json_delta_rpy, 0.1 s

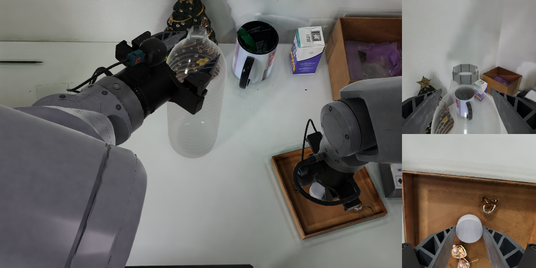R 326 -253 17, 0 0 -100, 94 35 0, 31. L 437 -23 281, 75 -62 -24, -64 -77 -1, 62. Camera 0 3 847, 47 -4 -88, -2 -100 4

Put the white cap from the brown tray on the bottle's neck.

{"right": {"position": {"x": 1.2, "y": 0.5, "z": 9.4}, "rotation": {"roll": 0.0, "pitch": -0.2, "yaw": 0.1}, "grip": 0.23}, "left": {"grip": 0.71}}
